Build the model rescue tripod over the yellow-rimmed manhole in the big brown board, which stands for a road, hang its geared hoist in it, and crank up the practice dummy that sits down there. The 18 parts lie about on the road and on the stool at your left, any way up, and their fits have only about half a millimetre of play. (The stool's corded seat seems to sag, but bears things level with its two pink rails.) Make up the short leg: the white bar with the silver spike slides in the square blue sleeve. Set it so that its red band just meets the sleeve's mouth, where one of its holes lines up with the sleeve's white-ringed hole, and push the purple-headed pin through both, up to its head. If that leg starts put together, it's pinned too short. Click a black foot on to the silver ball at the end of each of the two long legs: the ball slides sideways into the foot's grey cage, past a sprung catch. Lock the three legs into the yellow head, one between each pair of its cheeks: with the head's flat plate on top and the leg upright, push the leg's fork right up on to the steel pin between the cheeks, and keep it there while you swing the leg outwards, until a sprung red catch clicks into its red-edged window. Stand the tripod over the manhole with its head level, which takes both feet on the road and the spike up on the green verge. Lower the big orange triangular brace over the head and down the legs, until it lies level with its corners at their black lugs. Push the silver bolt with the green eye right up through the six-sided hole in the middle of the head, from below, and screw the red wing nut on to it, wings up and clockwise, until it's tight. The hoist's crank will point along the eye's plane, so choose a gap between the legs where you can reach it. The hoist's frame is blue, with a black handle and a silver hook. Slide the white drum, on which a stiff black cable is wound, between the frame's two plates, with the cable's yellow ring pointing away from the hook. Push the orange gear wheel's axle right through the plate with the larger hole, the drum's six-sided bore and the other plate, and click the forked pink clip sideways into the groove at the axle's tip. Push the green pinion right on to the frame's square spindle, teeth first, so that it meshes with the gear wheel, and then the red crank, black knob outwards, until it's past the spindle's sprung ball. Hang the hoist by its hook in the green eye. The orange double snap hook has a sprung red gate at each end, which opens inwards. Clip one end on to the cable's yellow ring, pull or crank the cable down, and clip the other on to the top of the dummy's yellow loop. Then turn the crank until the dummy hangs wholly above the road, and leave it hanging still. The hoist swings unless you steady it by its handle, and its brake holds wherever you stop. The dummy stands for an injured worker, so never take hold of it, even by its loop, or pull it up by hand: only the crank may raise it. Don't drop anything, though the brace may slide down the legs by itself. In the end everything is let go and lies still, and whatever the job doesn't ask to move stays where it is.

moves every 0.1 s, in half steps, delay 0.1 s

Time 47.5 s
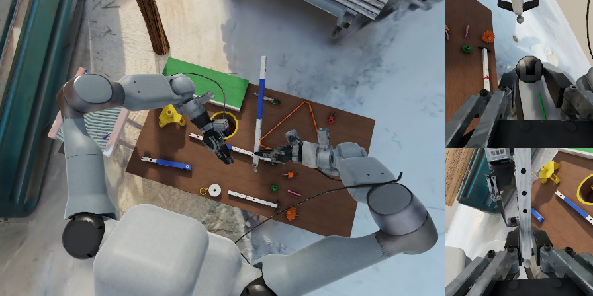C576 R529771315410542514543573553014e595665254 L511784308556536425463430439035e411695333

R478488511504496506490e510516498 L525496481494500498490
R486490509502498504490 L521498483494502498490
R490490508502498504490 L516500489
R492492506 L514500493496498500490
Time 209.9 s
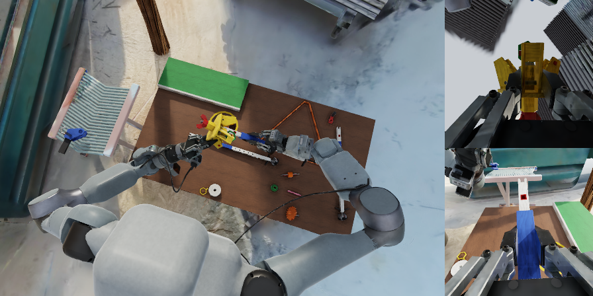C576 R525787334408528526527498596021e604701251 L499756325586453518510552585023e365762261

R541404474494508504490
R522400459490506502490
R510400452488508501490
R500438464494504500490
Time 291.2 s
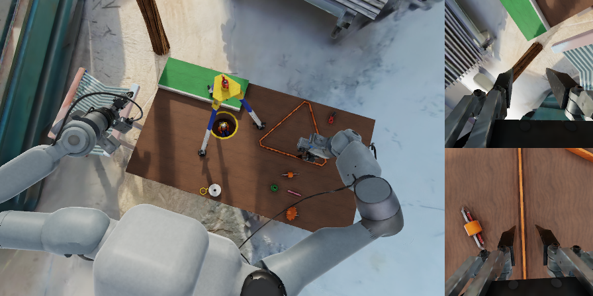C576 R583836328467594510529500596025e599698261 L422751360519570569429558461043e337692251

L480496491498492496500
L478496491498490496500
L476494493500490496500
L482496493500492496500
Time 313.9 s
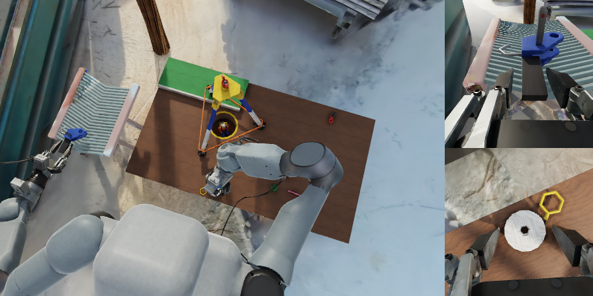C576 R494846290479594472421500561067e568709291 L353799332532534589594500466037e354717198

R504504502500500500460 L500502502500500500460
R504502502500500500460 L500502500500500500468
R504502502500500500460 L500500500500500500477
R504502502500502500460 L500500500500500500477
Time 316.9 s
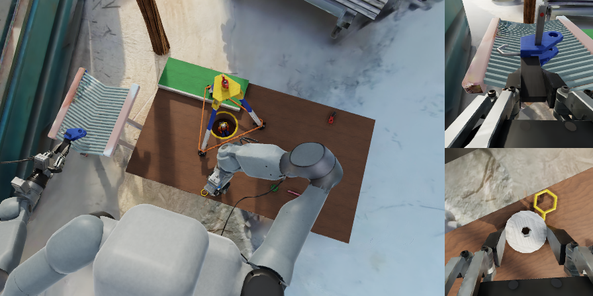C576 R495842290480594472420501560051e569706290 L355796331533534588594500465024e354714197

R492416502502484502490 L554444496502516502490
R488438499504478502490 L574478491502522502490
R490452492502476502490e502478498 L580496488500524500490
R490452494502476502490e506484496 L578498491500524500490
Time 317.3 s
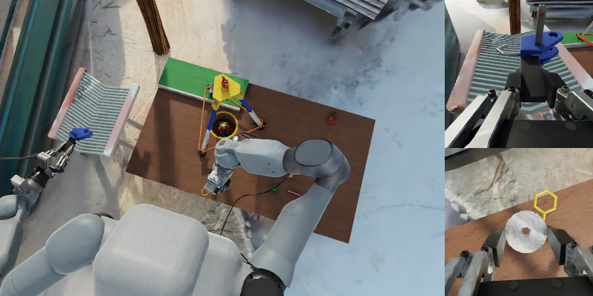C576 R495832290484594471413500550051e569698290 L366791330543534583589501454024e353710197

R490452496502476502490 L578498491502524502490
R490452496502476502490 L578498491502524502490
R490452496502476502490 L580496490502524500490e483486523
R490452496502474502490e508490496 L580496490500524500490e481486527
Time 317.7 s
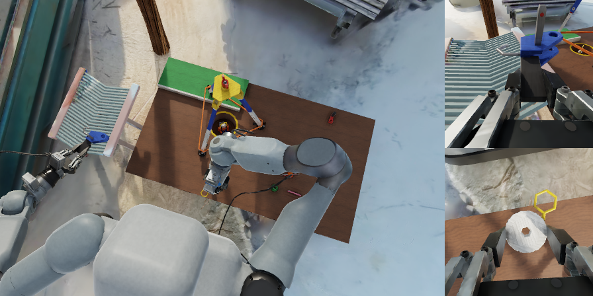C576 R495823290488595470407500536051e569694290 L381791328556533576580503440024e351709200

R490454496502474502490e510496494 L577500487500524502490
R488454495502476504490 L578498489500524502490
R490454494502476502490 L580498488502524500490
R492452498502476502490 L580496488502524500490
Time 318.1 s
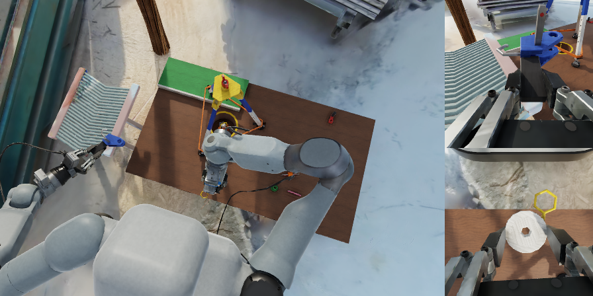C576 R494815289494595470402499520051e570691290 L396791326567534565569504427024e348708205

R492454496502476502490e504492496 L578496489500524500490
R494454496504476500490e508498496 L578496491500524500490
R488454495502476502490 L578498491502522502490
R490454494502474502490 L578498489502522502490
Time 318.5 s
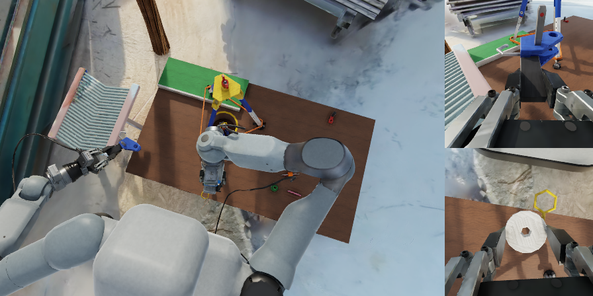C576 R493805289499596471400500501051e569687290 L413791323578535553555505416024e344708213

R492454496502474502490 L580496488500524500490e478494551
R492454494502476502490e498484498 L578496491500524500490e477492559
R492454496502476502490e498484498 L578496489502524500490
R492454496502476502490 L577498487502524500490
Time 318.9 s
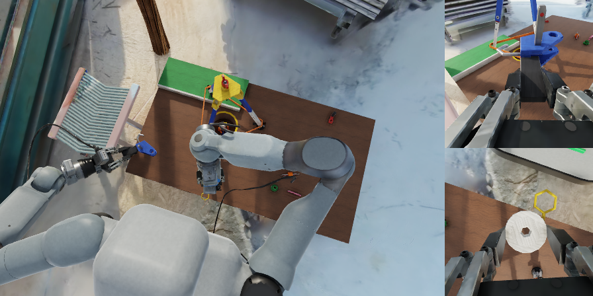C576 R493798289503596472401499487051e568684290 L426791321584535541542505409024e341708222

R494454498502476500490 L578496489502524502490
R494470496502484500490 L576496489500524502490
R494488498502494502490 L578496489500524500490e486490585
R498496496 L576498489502522500490e488486593
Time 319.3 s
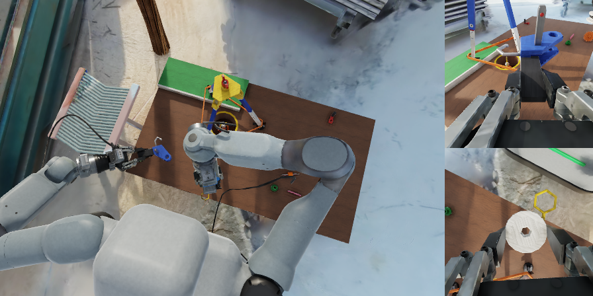C576 R492792289506596474403500477051e567680289 L441791320589536527527506404024e338708236

R496496496 L575496485502524500490
R496496498 L575498483500524502490
R496496498 L576496489500524502490
R496498498 L575496487500524500490
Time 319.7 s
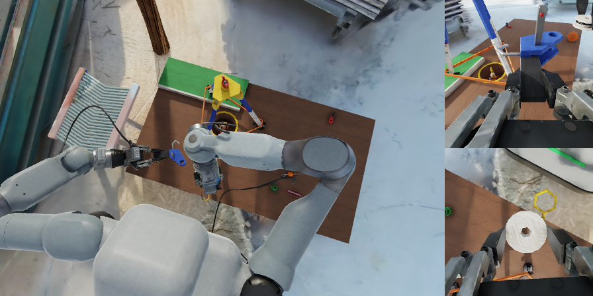C576 R492792289506596474403500477051e567680289 L456791317592537512511506401024e338705257

R496498498 L573496487502524500490
R496496498 L565500487502520502490
R496496498 L542502492500514502490
R496496498 L534500492500512500490
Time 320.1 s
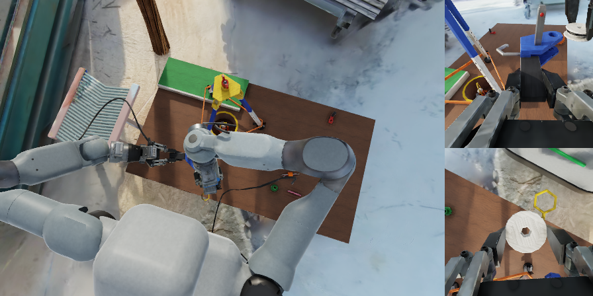C576 R492792289506596474403500477051e567680289 L469790315593537500497507400024e343699279

R496496498 L532502495500510502490e522494551
R496498498 L532500495500510502490e520498543
R498498498 L528500495500508500490
L522500497500508500490
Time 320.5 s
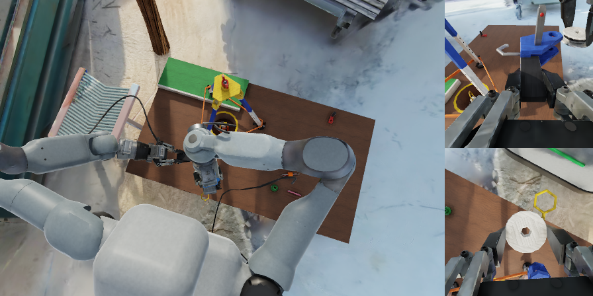C576 R492792289506597474403500477051e567680289 L475791314592538493490507401024e347697289

L516500499500506500490
L514498501
L512498499502504500490
L512498499
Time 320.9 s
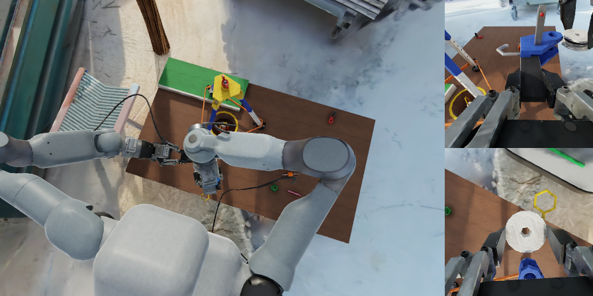C576 R492792289506596474403500477051e567680289 L478791313592538490487507401024e350697294

L510498500500504500490
L510498500
L508498502e502508502
L504498502e498508498
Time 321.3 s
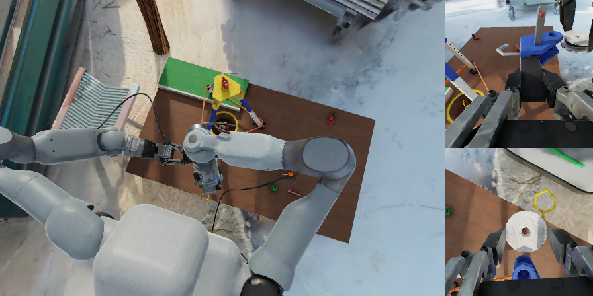C576 R492792289506596474403499477051e567680289 L480791313592538489485507401024e352696296

hold
hold
hold
R498498502498498498490
R498494504498496496490
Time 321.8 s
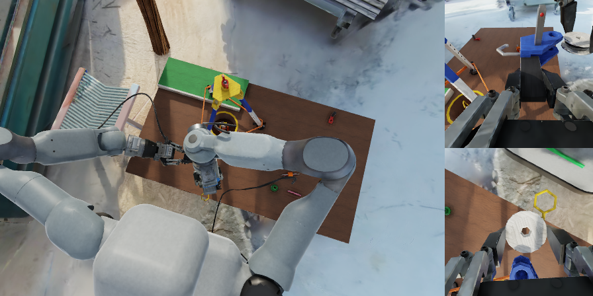C576 R492792288506596473403499476051e566680289 L480791313592538489485507401024e351697296

R499496512
R499498514
R500500510
R500500506
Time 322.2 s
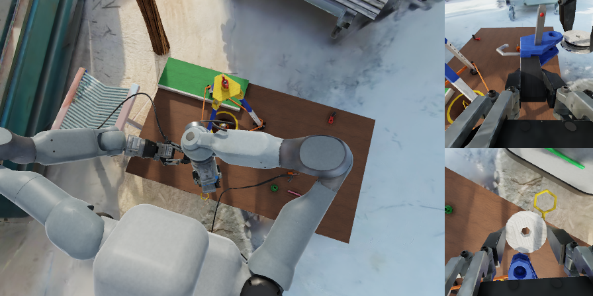C576 R492791289507596473403500475051e565679290 L480791313592538489485507401024e351697295

hold
hold
hold
R500500506
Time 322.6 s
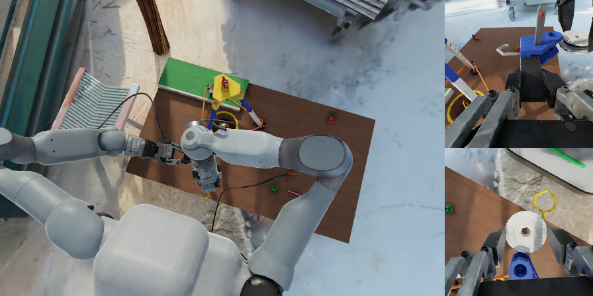C576 R492791290508596473403501475051e565679290 L480791313592538489485507401024e351697295

R500500510
R500500508
R498498510
R499498512
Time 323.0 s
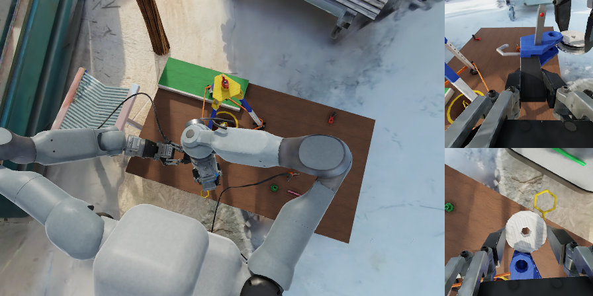C576 R492791292508596473403501475051e564679290 L480791313592538489485507401024e351697295

R498500510
R500500510
R500500510
R500500508
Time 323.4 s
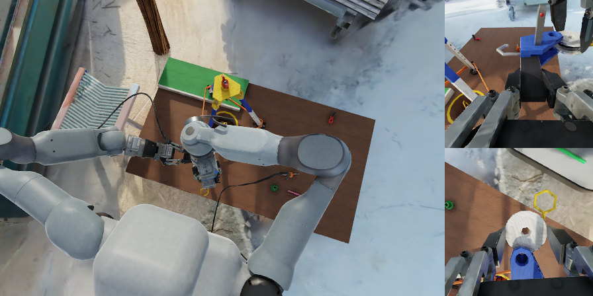C576 R492791294508596474403501475051e564679291 L480791313592538489485507401024e351697295

R498500508
R498500510
R498500510
R500500510
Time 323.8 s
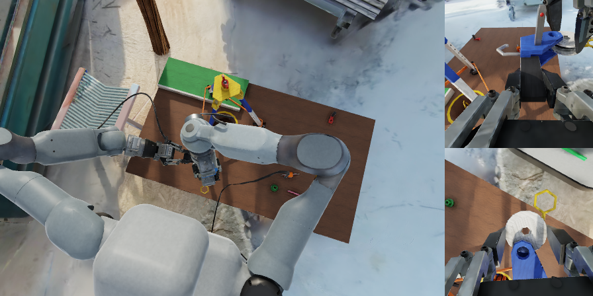C576 R491791296508596474403501475051e563679291 L480791313592538489485507401024e351697295

R498500510
R498500508
R498500508
R500500510
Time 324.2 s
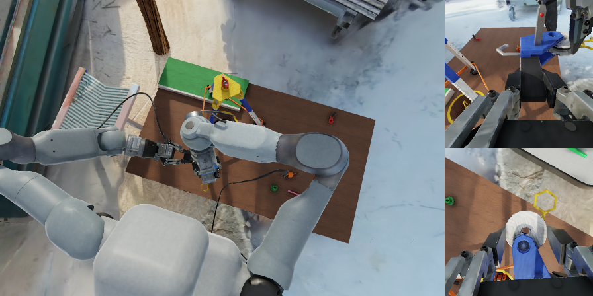C576 R491790297508596474403501475051e563679291 L480791313592538489485507401024e351697295

R500500510
R498500510
R498500510
R498500508
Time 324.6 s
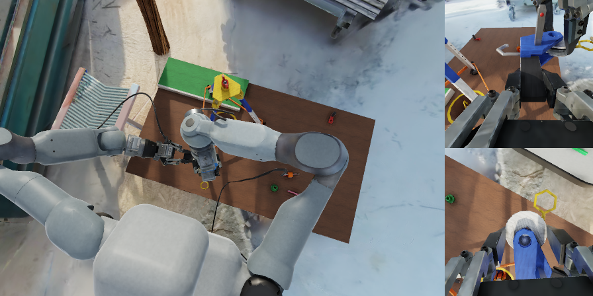C576 R491790299508596474403501475051e562680291 L480791313592538489485507401024e351697295

R498500510
R499500512
R500500510
hold
